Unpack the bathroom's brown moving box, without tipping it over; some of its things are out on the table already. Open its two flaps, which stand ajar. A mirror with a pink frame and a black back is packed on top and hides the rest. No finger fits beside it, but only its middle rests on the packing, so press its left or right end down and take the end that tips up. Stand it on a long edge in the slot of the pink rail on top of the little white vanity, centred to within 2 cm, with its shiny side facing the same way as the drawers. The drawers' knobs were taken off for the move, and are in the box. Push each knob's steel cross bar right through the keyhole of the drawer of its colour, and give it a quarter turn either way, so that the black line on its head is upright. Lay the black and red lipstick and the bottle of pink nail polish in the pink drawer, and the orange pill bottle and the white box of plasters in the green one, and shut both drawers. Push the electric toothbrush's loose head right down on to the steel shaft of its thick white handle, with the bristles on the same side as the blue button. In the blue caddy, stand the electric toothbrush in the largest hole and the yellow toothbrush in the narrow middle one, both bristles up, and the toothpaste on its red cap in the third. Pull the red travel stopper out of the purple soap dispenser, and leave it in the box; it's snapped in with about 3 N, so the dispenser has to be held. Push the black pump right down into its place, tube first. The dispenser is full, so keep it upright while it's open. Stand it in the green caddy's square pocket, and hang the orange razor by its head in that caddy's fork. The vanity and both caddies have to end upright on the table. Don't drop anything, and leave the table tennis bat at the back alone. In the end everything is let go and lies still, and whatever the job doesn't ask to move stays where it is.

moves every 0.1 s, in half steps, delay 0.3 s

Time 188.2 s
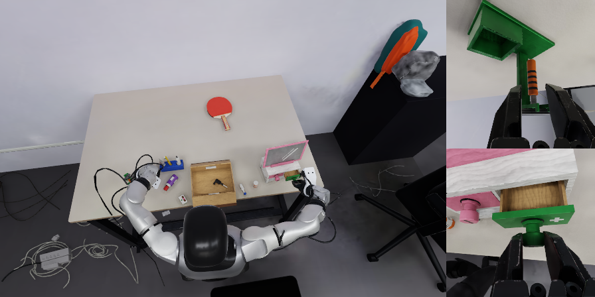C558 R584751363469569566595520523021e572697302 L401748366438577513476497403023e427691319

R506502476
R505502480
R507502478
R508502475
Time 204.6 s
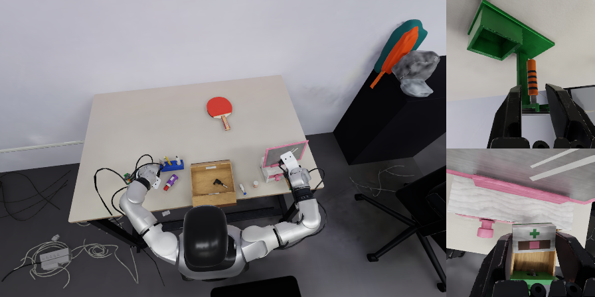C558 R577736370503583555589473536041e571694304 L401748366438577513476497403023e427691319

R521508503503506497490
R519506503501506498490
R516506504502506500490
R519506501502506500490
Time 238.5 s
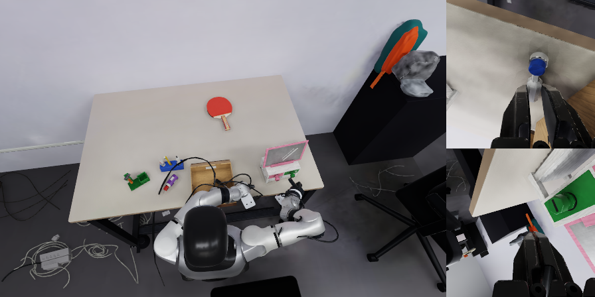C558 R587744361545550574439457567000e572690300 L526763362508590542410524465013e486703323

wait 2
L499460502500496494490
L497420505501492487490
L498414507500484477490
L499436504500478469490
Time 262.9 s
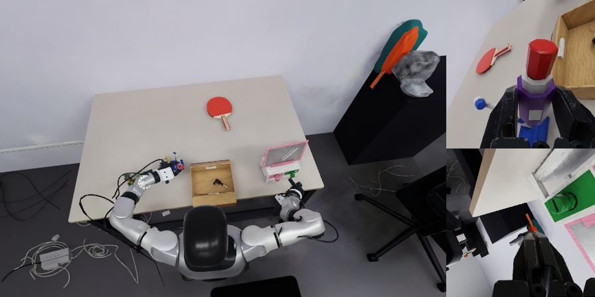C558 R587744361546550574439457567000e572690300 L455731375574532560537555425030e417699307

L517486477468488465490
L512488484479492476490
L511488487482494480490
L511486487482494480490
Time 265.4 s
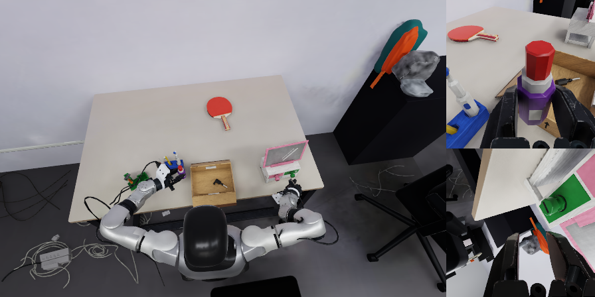C558 R583743360544556571444455570029e572689298 L459729366574528561564499423030e414696300

R425488499488502526500
R421486500487504528500
R428482502490504525500
R428484500488504526500
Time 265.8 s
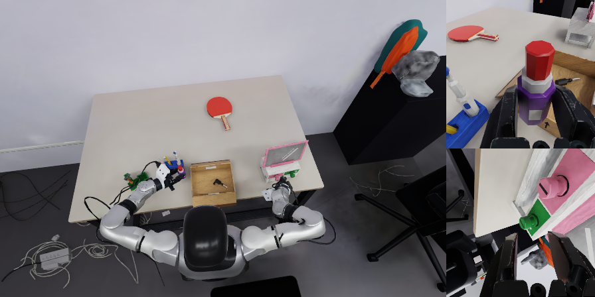C558 R571740360536567565453453575031e572688299 L459729366574528561564499423030e414696300

R422482502489504528500
R430482501490502525500
R430480501490504527500
R424478501489504530500
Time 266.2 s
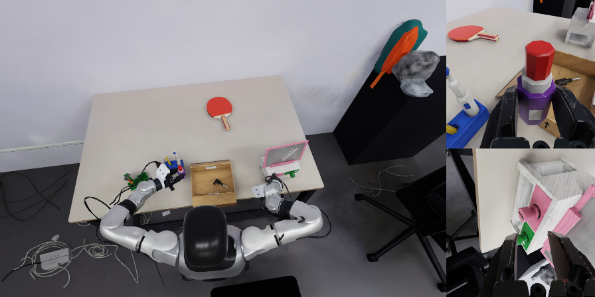C558 R557738361526578558464452580031e570687304 L459729366574528561564499423030e414696300

R429480504490502525500
R432478501490504525500
R427476504489504530500
R433476505492504527500e481506532
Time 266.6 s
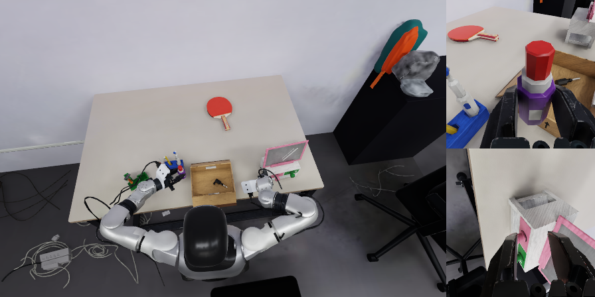C558 R544735360514585551474454585031e567686310 L459729366574528561564499423030e414696300

R431474505490504527500e480508534
R423470507491504529500
R432470509494504526500
R436472506492506527500
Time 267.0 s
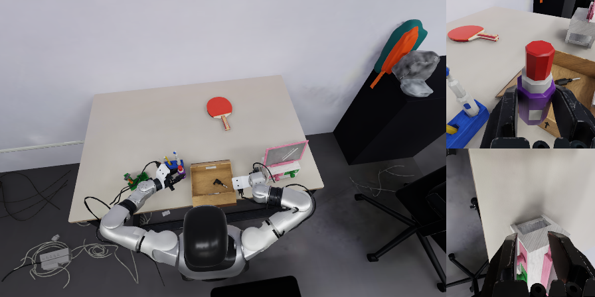C558 R534734360503590544482457588031e564686315 L459729366574528561564499423030e414696300

R427470506491506531500
R436474506490504527500
R436472506491506529500
R428470508491506531500
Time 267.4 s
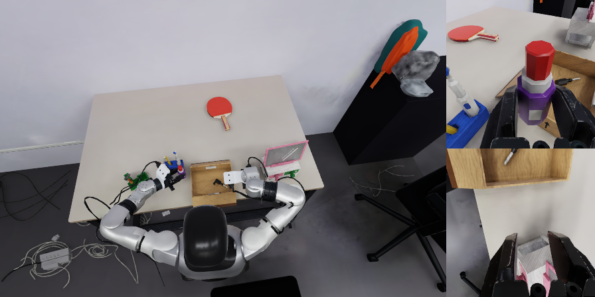C558 R522730360491592538490461592031e560687321 L459729366574528561564499423030e414696300

R434472507492502527500
R434470509493504529500
R427468506491504531500
R436470506492504527500
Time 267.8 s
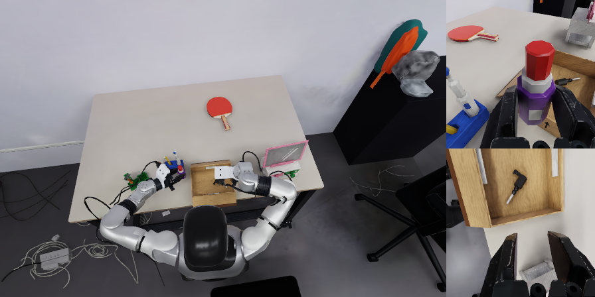C558 R511728361476592531499467595031e554689326 L459729366574528561564499423030e414696300

R436468508493504529500
R430466508491504531500
R437470506493502529500
R438466508491504529500
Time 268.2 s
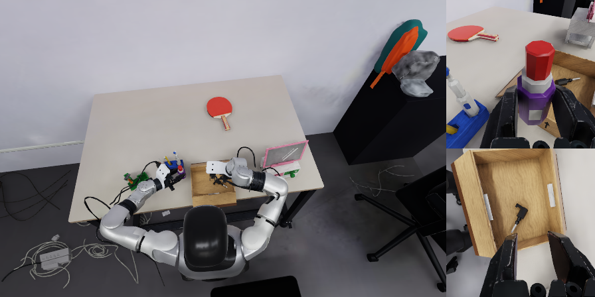C558 R498724361462589525506475597031e547691330 L459729366574528561564499423030e414696300

R428464508490504532500e464500511
R435468504492502527500
R437468506493502529500
R435466504495500528500
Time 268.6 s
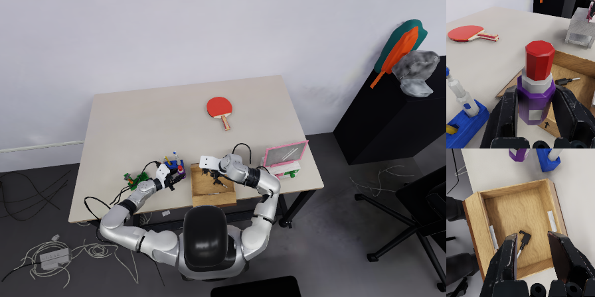C558 R488722362450584521511482598031e542693333 L459729366574528561564499423030e414696300

R437466504493500529500
R462472504497502519500
R468476502498500517500
R465478501500500515500
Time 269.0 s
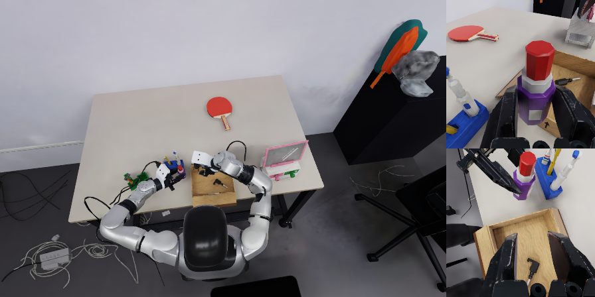C558 R476718363437576516516492598031e535694335 L459729366574528561564499423030e414696300

R463478499498498515500
R469478500500498515500e490492501
R475478500499500513500e494490500
R477480498501498510500
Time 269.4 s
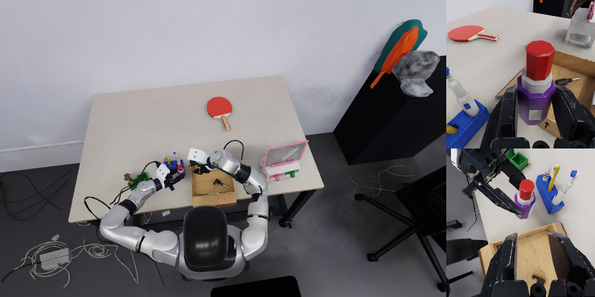C558 R471717363431571515518496598031e532696335 L459729366574528561564499423030e414696300

R477482498500498508500
R475482498501498510500
R477480498502498510500
R483480498504496507500
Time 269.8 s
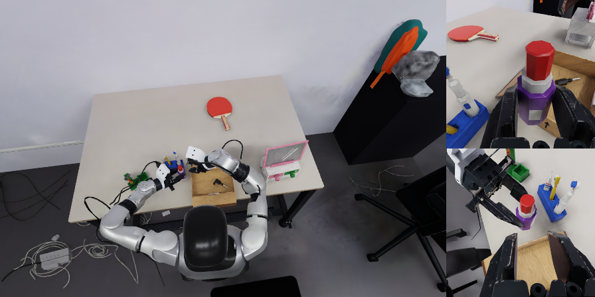C558 R468716364428568514519500598031e531696335 L459729366574528561564499423030e414696300

R489484497503496505500
R491486496
R493486496
R493488496
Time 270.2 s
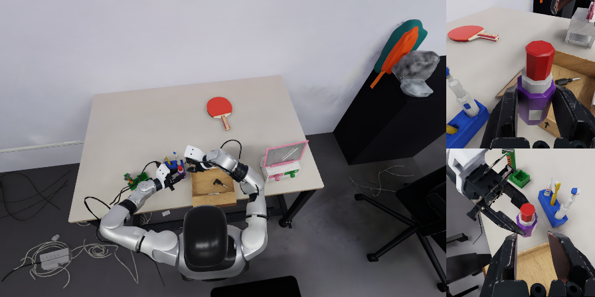C558 R466715364426566514519501598031e530696335 L459729366574528561564499423030e414696300

R493488496
R495488495
R495490495
R495494497
R498498499
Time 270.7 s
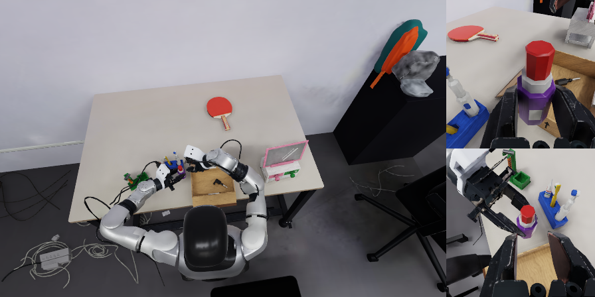C558 R466714364425565514519500598031e530696335 L459729366574528561564499423030e414696300

hold
hold
hold
R486510503
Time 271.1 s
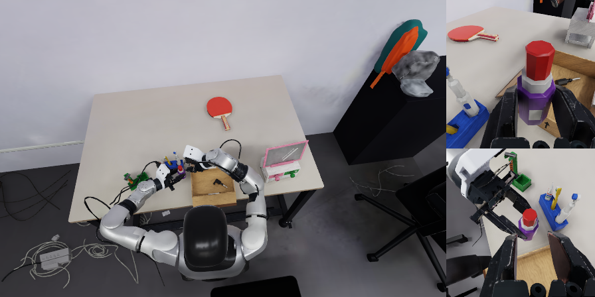C558 R465714364425565514518499598031e529696335 L459729366574528561564499423030e414696300

R476520504
R476526510
R483528515
R487526514
R490524511
R492522510
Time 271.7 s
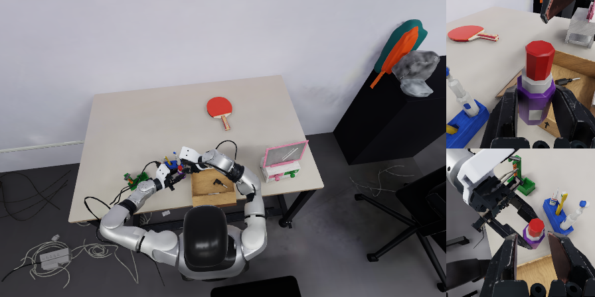C558 R460716363424563512516500599031e526697335 L459729366574528561564499423030e414696300

R496518509500504498500
R496516509
R496518509
R494518508
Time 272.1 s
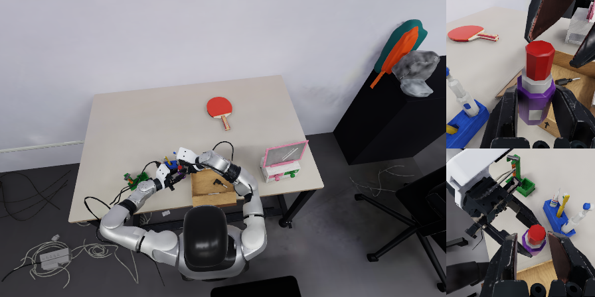C558 R458718364424563513516500599031e524698335 L459729366574528561564499423030e414696300

R498516507500502498494
R502512508500502498494
R505510505
R505510505
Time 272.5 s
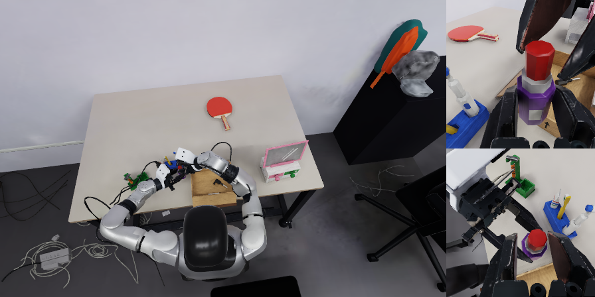C558 R456719364423563513517500599029e523699335 L459729366574528561564499423030e414696300

R505510503
R505510503
R503508503501502498475
R502504501501500498475
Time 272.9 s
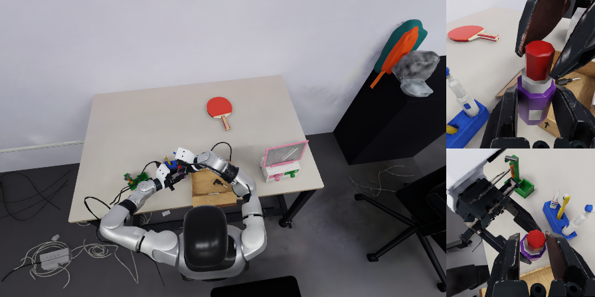C558 R456720365423563513517501599026e523699335 L459729366574528561564499423030e414696300

R502502501500500498483
R502502501500500500483
R502500501500502500483
hold
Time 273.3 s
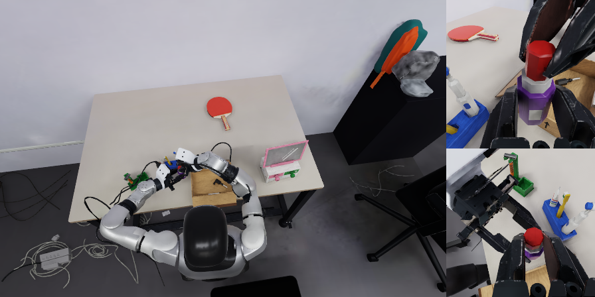C558 R456720365424564513517500599018e523699335 L459729366574528561564499423030e414696300

hold
hold
hold
R509462504497502505490
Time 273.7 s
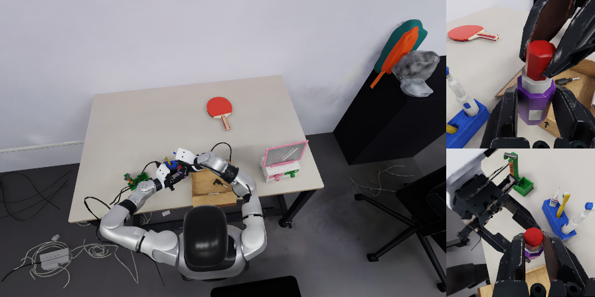C558 R457720365424564514517500598018e523699335 L459729366574528561564499423030e414696299

R520426505496504507490
R540448512494506516490 L498504500
R559490520491510523490 L494512500
R558520510489508523490
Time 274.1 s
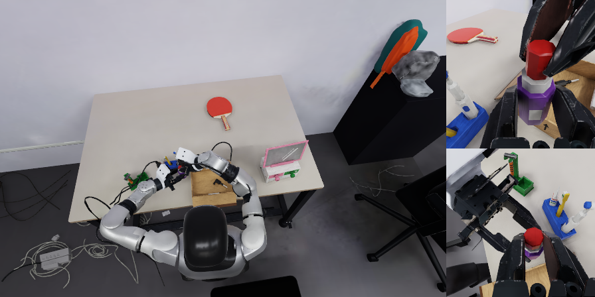C558 R458718365424564513518501598018e524699335 L460728366575526561563500422030e414696300

R543524507496502517490
R536534511501500512490
R535544516504500507490
R522530513
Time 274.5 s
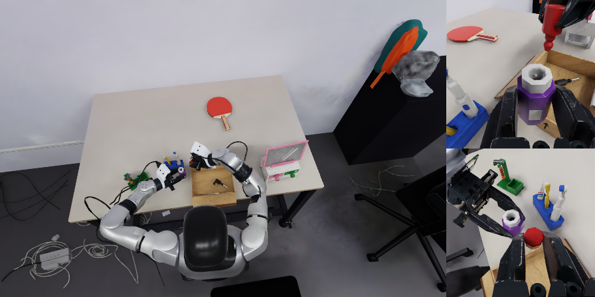C558 R469718369420557516526510596018e533702335 L459729366574528561563499423030e414696300

R516534512507498496490
R517550516508498492490
R525568525507500488490
R517546518506498490490
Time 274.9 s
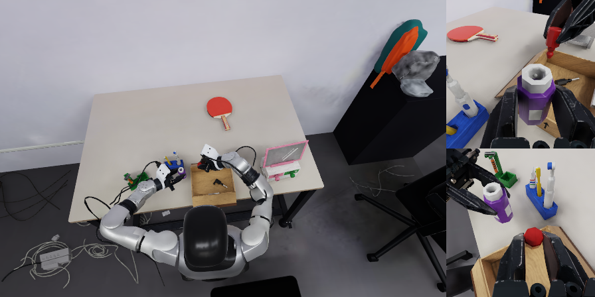C558 R476726372418555517527510596018e540708332 L459729366574528561564499423030e414696300

R515546517508498490490
R517560516507498488490
R517568518509498487490
R510548514508496490490
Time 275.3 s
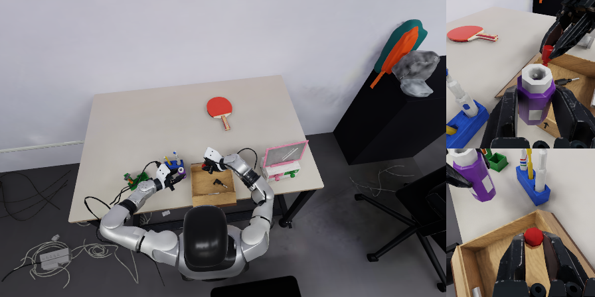C558 R480737375422560520529506596018e540711331 L459729366574528561564499423030e414696300

R502540508505496495490
R499540502
R496538501
R496528501
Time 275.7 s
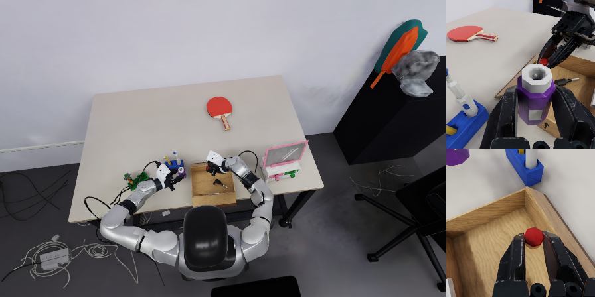C558 R483747378427564522530501596018e540714330 L459729366574528561564499423030e414696300

R494522500
R493520498
R493518498
R493516498
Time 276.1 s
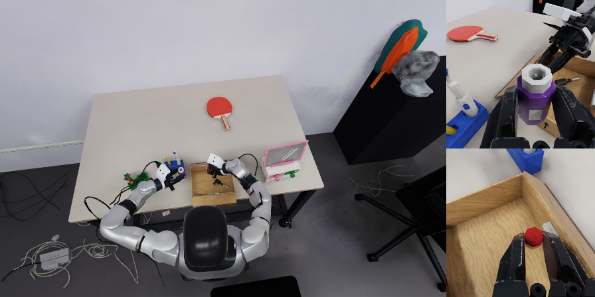C558 R484753378427565522530501595018e538717330 L459729366574528561564499423030e414696300

R493516498
R493516496
R493512496
R493504496
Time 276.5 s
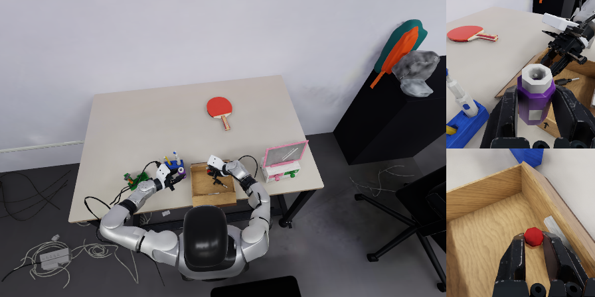C558 R484756378427564522530501595018e538718329 L459729366574528561564499423030e414696300

R493500496
R493500496
R493500496
R493500496
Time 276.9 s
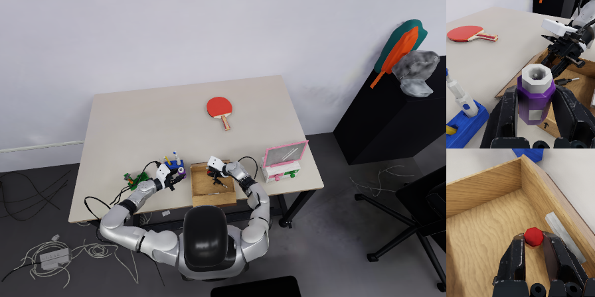C558 R484758378427564522530501595018e537719329 L459729366574528561564499423030e414696300

R495498497
R496498499
hold
hold
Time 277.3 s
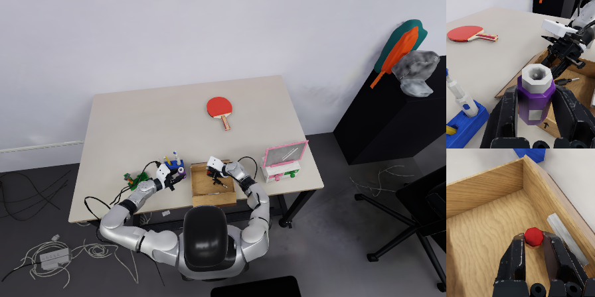C558 R483758378426564521529501596018e537719329 L459729366574528561564499423030e414696300

hold
hold
hold
hold
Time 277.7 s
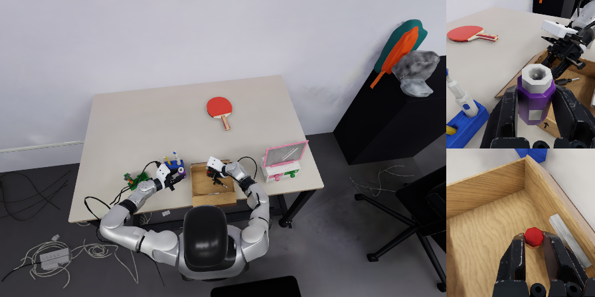C558 R483758378426564521528501596018e537719329 L459729366574528561564499423030e414696300

hold
R500500500502500500514
R500500500502500500511
R500500498500500500508
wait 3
R517482496
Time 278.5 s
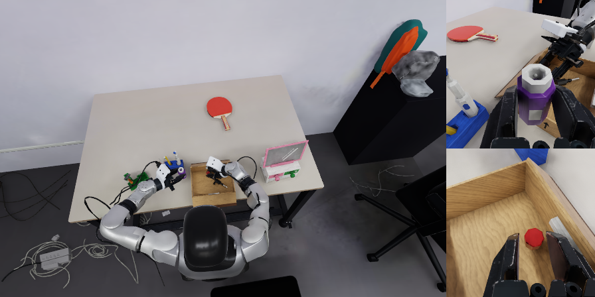C558 R483758378426564521528500596027e537718329 L459729366574528561564499423030e414696300

R533462492
R541444483495504489500
R537434474489504482500
R526450473484508471500
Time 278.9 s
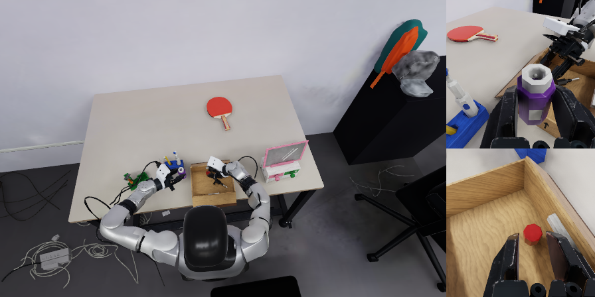C558 R487755378428565522529499596027e539716329 L459729366574528561564499423030e414696300

R519470477481510466500
R515494480480512462500
R517508479479512460500
R517518479479514458500
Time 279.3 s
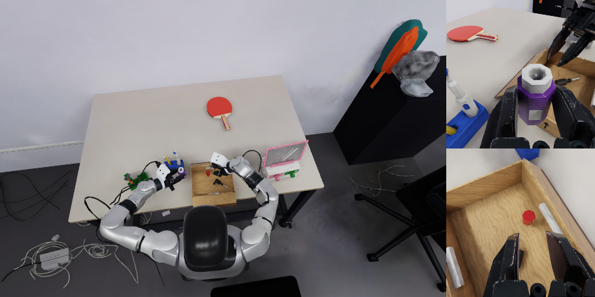C558 R492745375440577521532500595027e543709331 L459729366574528561564499423030e414696300

R520522482479514458500
R523526486481516459500
R525526492485516465500
R522522496489512472500
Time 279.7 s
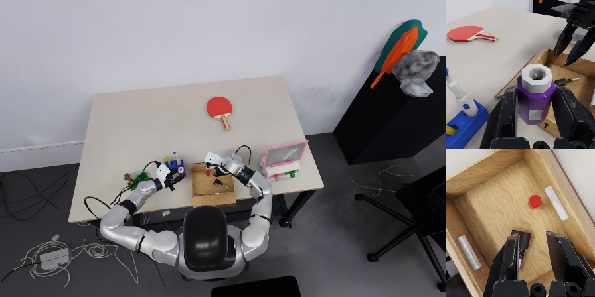C558 R493746371461591514536502593027e536703334 L459729366574528561564499423030e414696300

R520518499492510475500
R516516498495510479500
R514514498495510479500
R515514500495508481500
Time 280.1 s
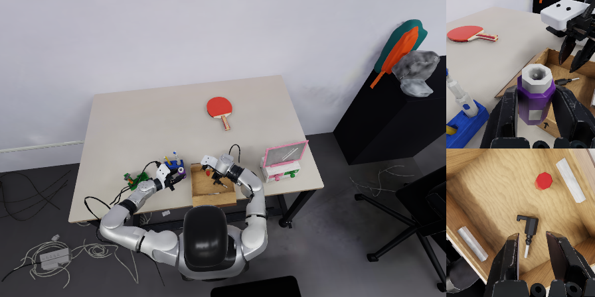C558 R495750369477597508541502591027e529700335 L459729366574528561564499423030e414696300

R515510502496508483500
R514506505499506488500
R508500506500504494500
R506498507
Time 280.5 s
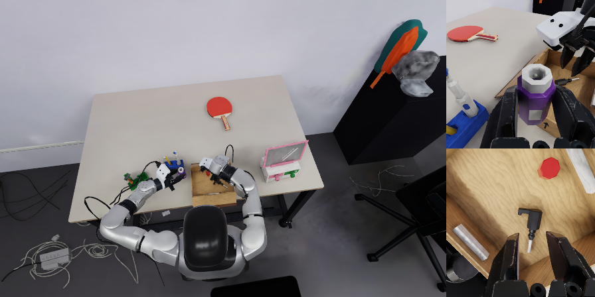C558 R497753367489599504544501590027e523700335 L459729366574528561564499423030e414696300

R503496505
R503496505
R503496505
R503498505
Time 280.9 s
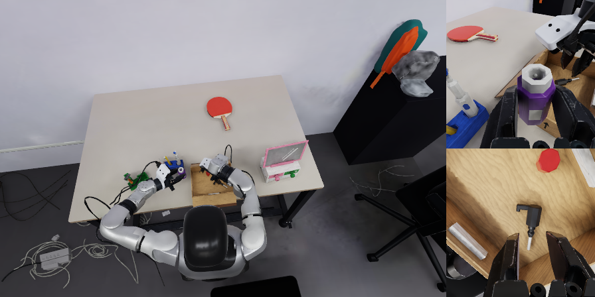C558 R498753367492600503546501589027e521700335 L459729366574528561564499423030e414696300

R503500503
hold
hold
hold
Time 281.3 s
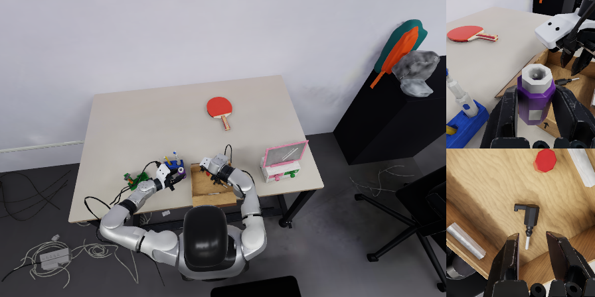C558 R498753368493600504547500589027e521700335 L459729366574528561564499423030e414696300

R499512502500510502500
R499524502500520502500
R496534501499520502500
R498532500498512500500
R500528502
